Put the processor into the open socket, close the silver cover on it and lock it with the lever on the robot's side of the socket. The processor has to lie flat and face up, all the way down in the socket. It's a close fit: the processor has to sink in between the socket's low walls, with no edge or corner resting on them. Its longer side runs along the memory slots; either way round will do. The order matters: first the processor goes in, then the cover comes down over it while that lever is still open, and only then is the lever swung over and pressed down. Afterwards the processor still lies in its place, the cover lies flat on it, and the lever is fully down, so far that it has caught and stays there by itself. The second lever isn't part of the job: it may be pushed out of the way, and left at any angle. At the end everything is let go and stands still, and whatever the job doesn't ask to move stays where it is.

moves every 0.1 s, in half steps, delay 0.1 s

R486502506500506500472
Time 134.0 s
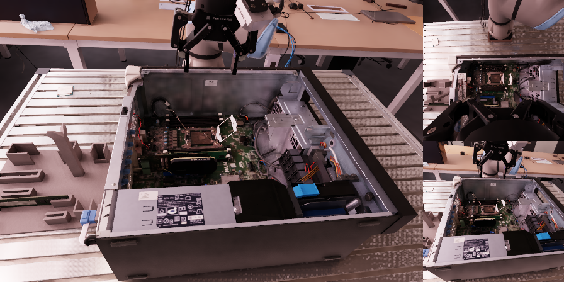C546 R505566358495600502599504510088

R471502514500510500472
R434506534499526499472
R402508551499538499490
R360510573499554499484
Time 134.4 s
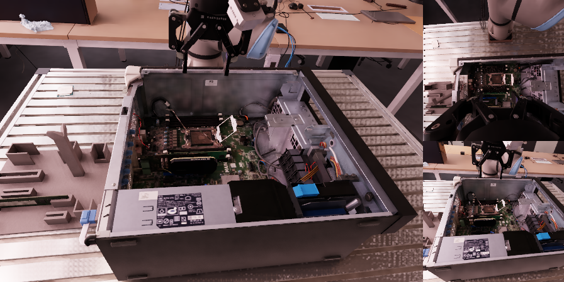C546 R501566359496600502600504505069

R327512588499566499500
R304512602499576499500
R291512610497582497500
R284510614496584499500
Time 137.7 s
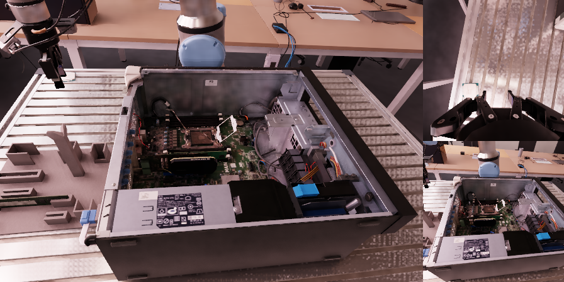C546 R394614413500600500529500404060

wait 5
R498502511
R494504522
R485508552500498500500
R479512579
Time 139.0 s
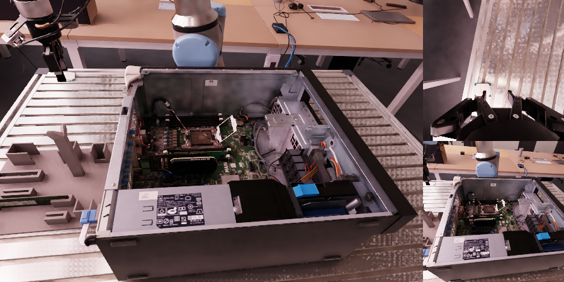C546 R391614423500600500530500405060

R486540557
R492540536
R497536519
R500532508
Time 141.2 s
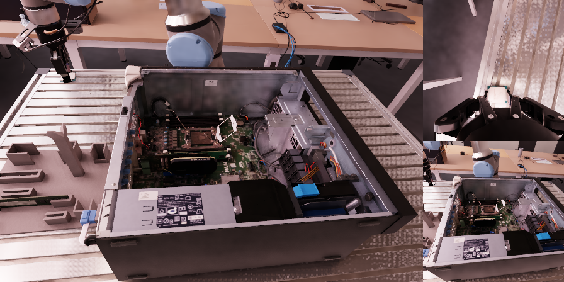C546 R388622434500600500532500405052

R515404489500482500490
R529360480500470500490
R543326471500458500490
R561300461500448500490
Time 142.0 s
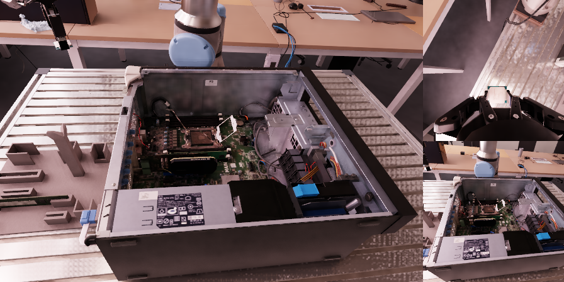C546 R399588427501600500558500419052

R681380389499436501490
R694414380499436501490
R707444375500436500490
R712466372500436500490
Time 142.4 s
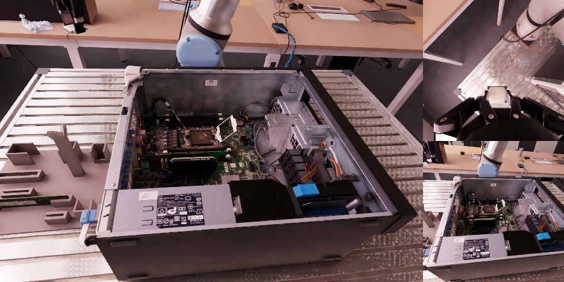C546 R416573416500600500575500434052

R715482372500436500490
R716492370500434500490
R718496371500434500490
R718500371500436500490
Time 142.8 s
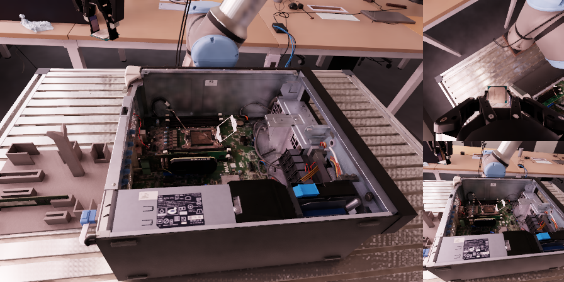C546 R444569398500600500591500460052

R718502371500436500490
R718510374500436500490
R718518374500436500490
R708536379500442500490
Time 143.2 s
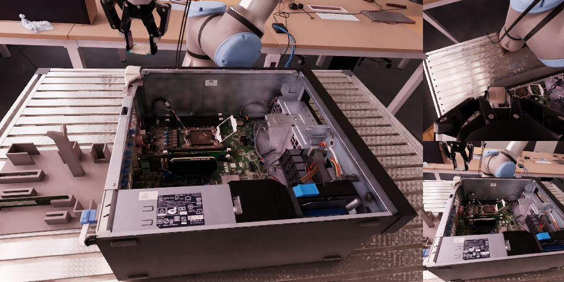C546 R470569382500600500599500485052

R700554385500450500490
R670586403500464500490
R641610420500478500490
R598644446500488500490
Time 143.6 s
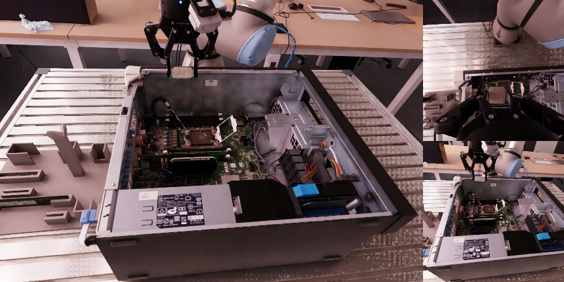C546 R493575368500600500600500507052

R562668468500494500490
R536668484
R520662493
R511638499
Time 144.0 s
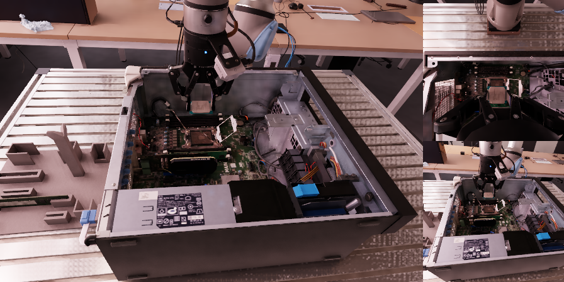C546 R502594363500600500599500510052

R507616501
R504592501
R504572501
R503548500
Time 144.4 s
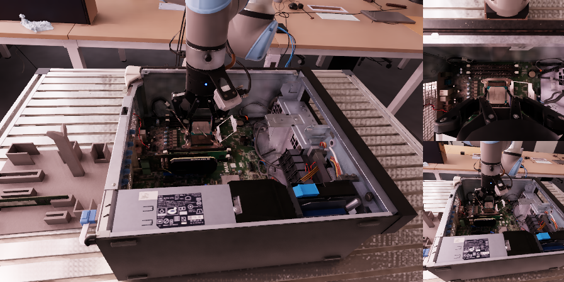C546 R502609363500600500599500511052

R503530500
R503516500
R503508500
hold
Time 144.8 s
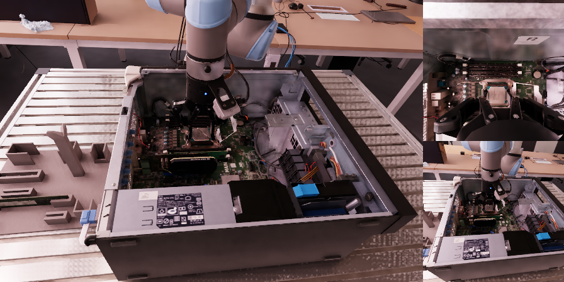C546 R502613363500600500599500511052

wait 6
R499502501
R500504503
R500506503
R500508503
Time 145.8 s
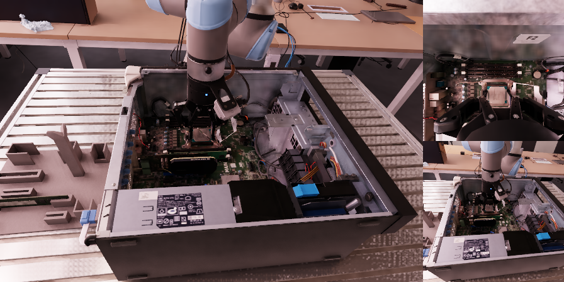C546 R503614363500600500599500511052

R499508501
R499508501
R499506501
R499504501
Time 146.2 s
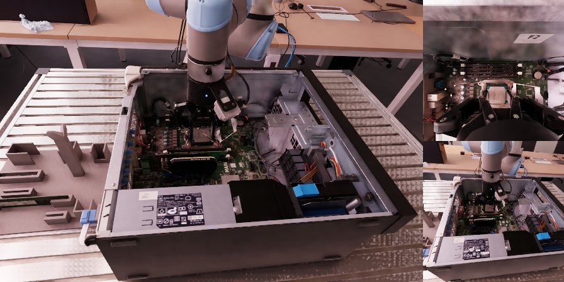C546 R503615363500600500599500511052

hold
hold
hold
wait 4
R500500500500500500514
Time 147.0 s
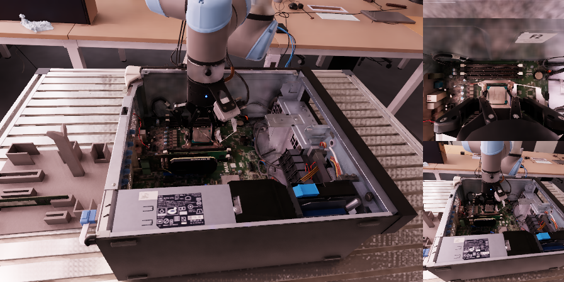C546 R503615363500600500599500511052

R500500500500498500507
R500500500500498500507
R500500500500500500507
R500500500500500500507
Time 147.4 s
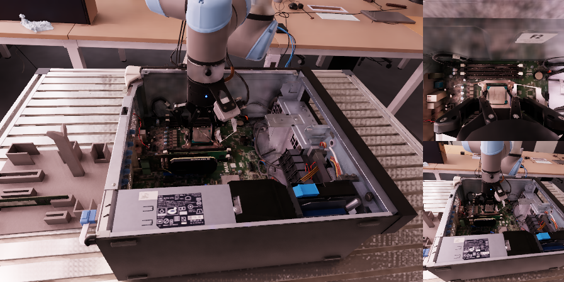C546 R503615363500600500599500511057

hold
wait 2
R500486500
R500470500
R518446501500502500465
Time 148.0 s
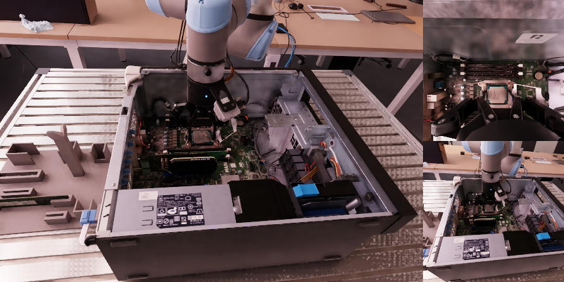C546 R503615363500600500599500511059

R537424501499502501465
R571410505499500501465
R600402510
R614422512500500500476
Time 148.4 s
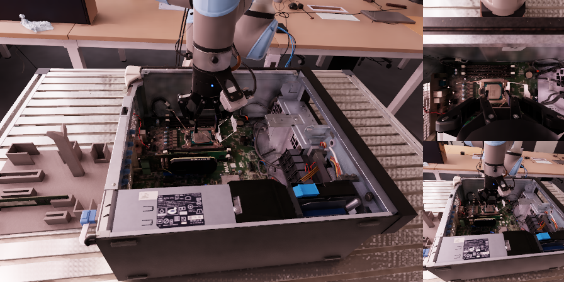C546 R507607364500600500599500510040

R621442513500500500491
R600476513
R578502509
R541516505
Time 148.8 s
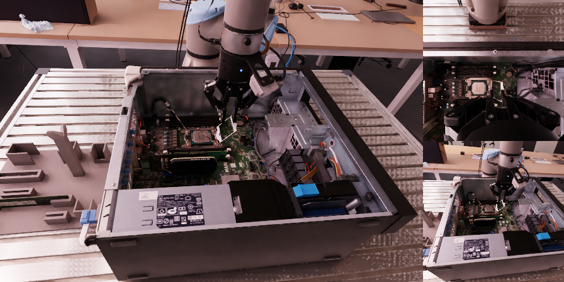C546 R519600365500600500599500510024

R514524499
R477520498
R450514495
R425508493
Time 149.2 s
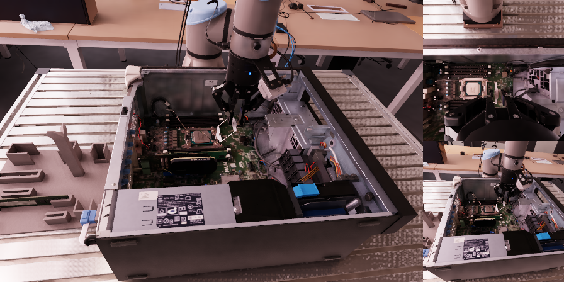C546 R523602365500600500599500510024

R408502491
R402504489
R400506490
R408516491
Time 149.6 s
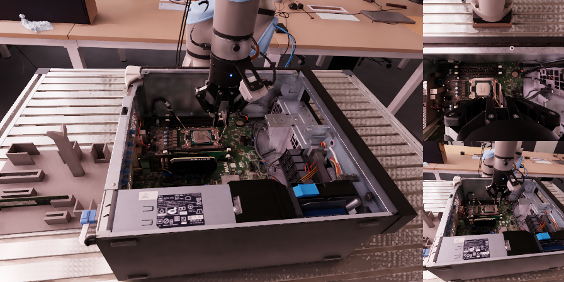C546 R513603364500600500599500510024

R413526491
R425538493
R435546494
R447548495
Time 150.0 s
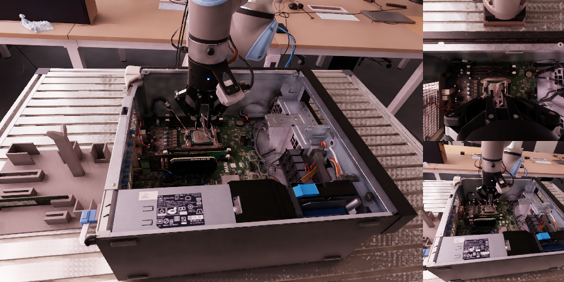C546 R502606363500600500599500510024

R457546496
R457524499507498504500
R455504502515498508500
R444476505529498513500
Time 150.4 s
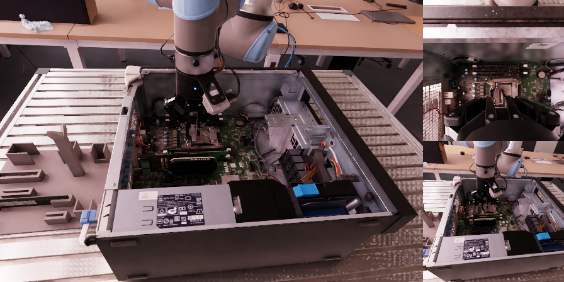C546 R497610363500600500599500510024

R434452504542498519500
R438448506542498519500
R445450504540498518500
R462462503529498513500
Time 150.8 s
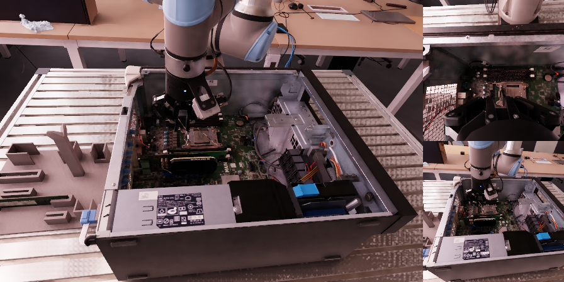C546 R489607363493599515599505511024

R477476501517498508500
R489486501510498504500
R496492499
R499496499
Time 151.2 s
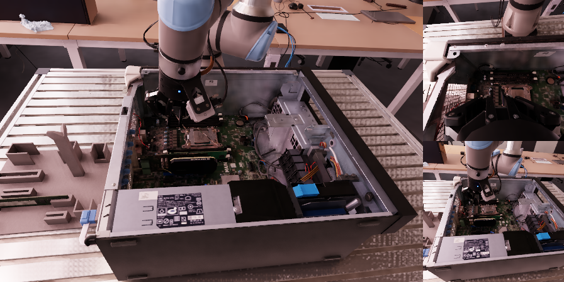C546 R486603364489596524599508512024

hold
hold
hold
hold
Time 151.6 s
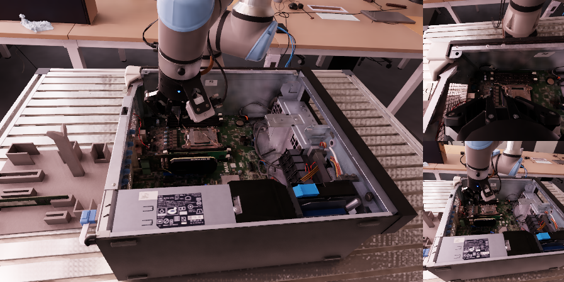C546 R485603364489596525599508513024

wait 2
R498500511
R497500524
R496500543
R497500560
R512498555
R529496548500502497500
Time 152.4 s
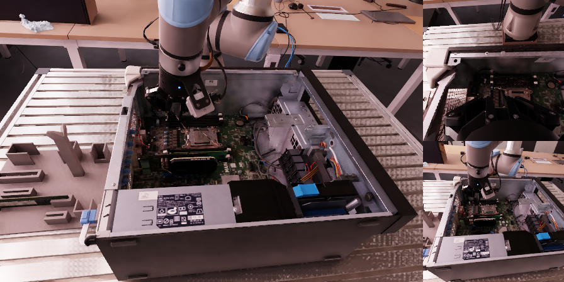C546 R485603368489596525599508513024

R554492536501504493500
R573488526501504487500
R589496519502504483500
R597504516502506480500
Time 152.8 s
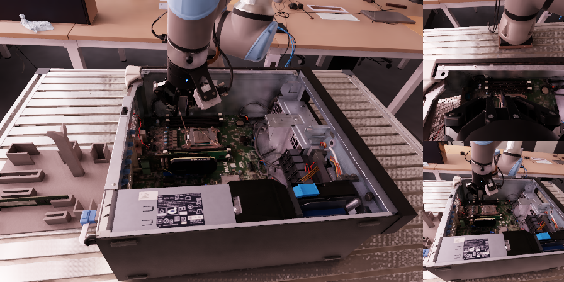C546 R489602372491596525599507512024

R595522514502506480500
R590538512503506479500
R574552511502506480500
R561560510503506481500
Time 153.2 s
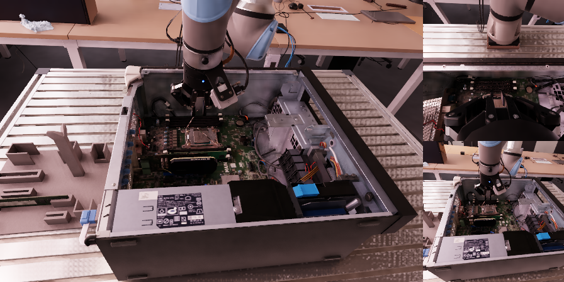C546 R502604374500597526599497510024

R544554508502504486500
R531548507501502490500
R522538506501502493500
R514528505
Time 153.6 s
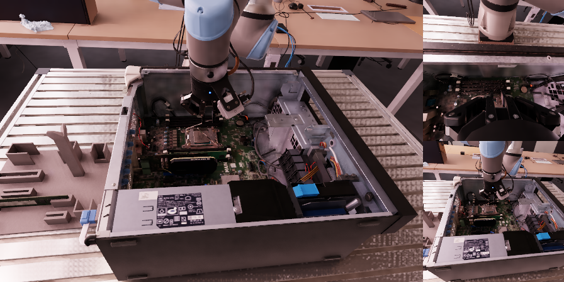C546 R507610374506596527599491508024

R510520504
R506516503
R503510503
R503508503
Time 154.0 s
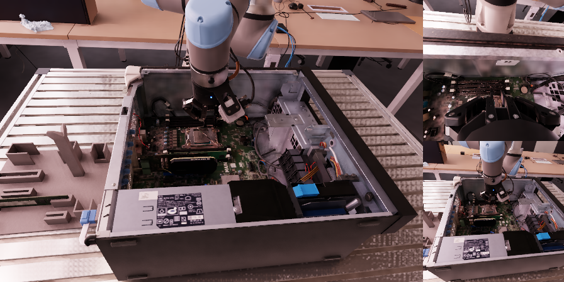C546 R509613375508596527599490508024

R503504503
R501502501
R501502501
hold
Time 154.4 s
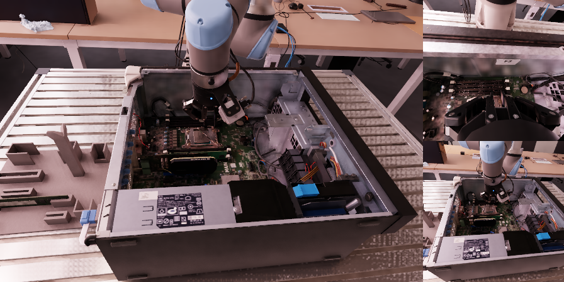C546 R509613375508596527599490508024

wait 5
R498486496
R498472493
R493434475500500500540
R491402457499500501540
R487376440499500501540
R487360428499500501540
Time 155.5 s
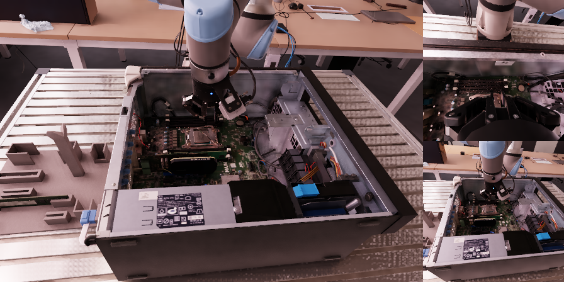C546 R509609373508596527599489508024

R487366428500500500540
R487376434500500500538
R491402448500500500524
R493424461500500500524
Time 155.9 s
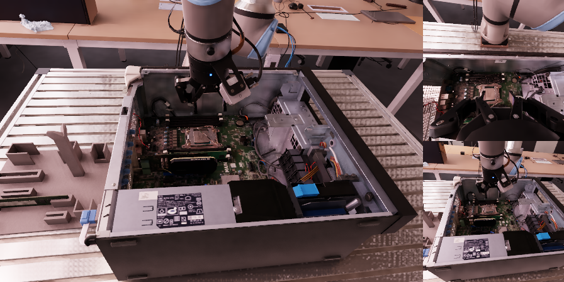C546 R507594365508596527599490508064

R496452475500500500517
R498470485500500500505
R498484490
R500490494
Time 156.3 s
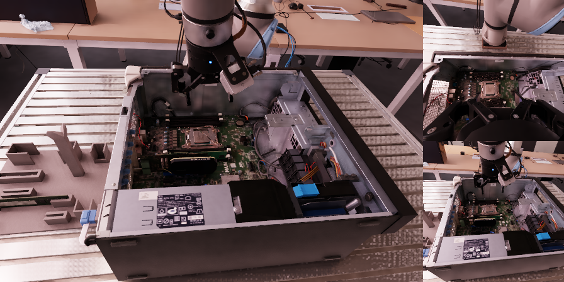C546 R506585361508596527599490508088

R498494496
R500496497
hold
hold
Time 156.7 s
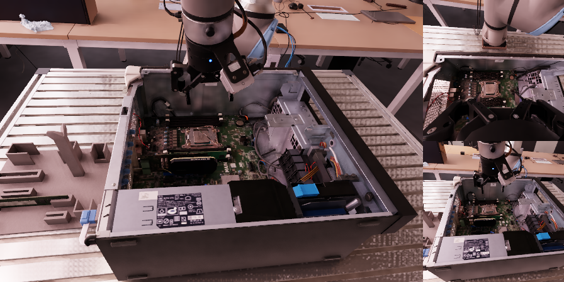C546 R506584360508596527599490508088

hold
hold
hold
hold
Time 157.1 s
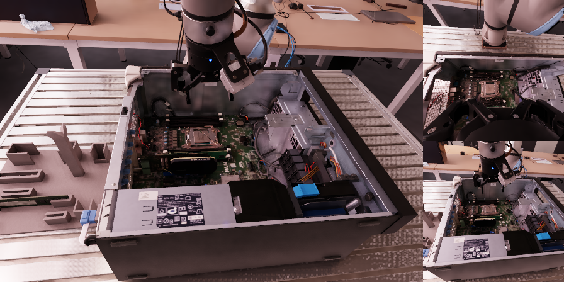C546 R506584360508596527599490508088

hold
hold
hold
hold
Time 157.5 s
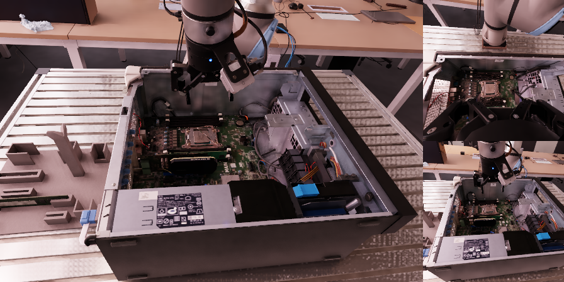C546 R506584360508596527599490508088

hold
hold
hold
hold
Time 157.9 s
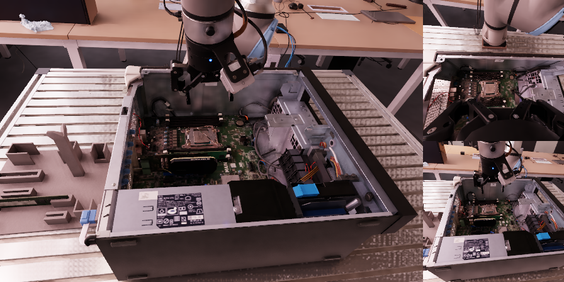C546 R506584360508596527599490508088

done
